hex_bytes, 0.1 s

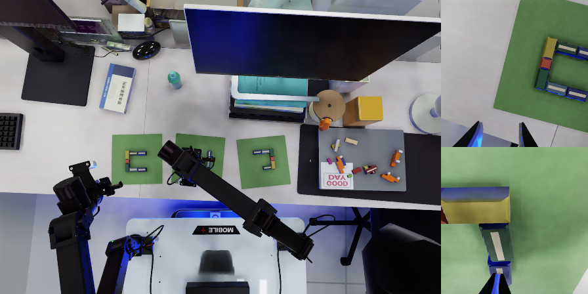R -80 932 64, 3 97 26, -99 1 10, 0. L -368 827 -37, -12 91 41, 96 0 27, 27. Camera 958, 3 100 9, 100 -3 0

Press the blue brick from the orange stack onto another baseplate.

7E98017B3800800800FFF800800800800800800AFF
